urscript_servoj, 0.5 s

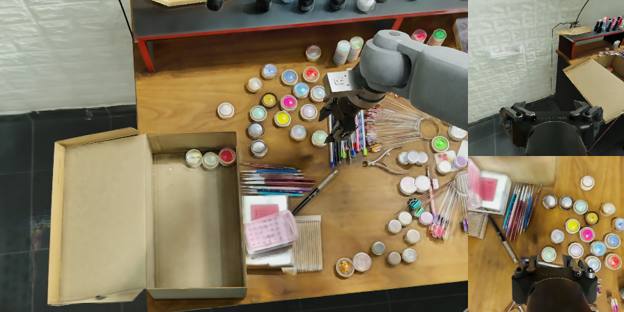R joints -149 -47 85 84 40 -22 -51, 501 -211 51, 0 24 -97, 100 0 0, 50. L joints 135 -41 -113 -91 -39 22 75, 296 595 266, 72 -37 -59, -46 -89 -1, 102. Camera 94 63 1201, 32 -6 -95, -18 -98 0
servoj([-2.6055, -0.8221, 1.4921, 1.4632, 0.6898, -0.3848, -0.8897]) # right
rq_move(130) # right
servoj([2.3575, -0.7158, -1.9653, -1.5927, -0.6755, 0.3924, 1.3154]) # left
rq_move(0) # left

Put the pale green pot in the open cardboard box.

servoj([-2.6323, -0.8310, 1.4895, 1.4517, 0.6900, -0.3750, -0.8698]) # right
rq_move(134) # right
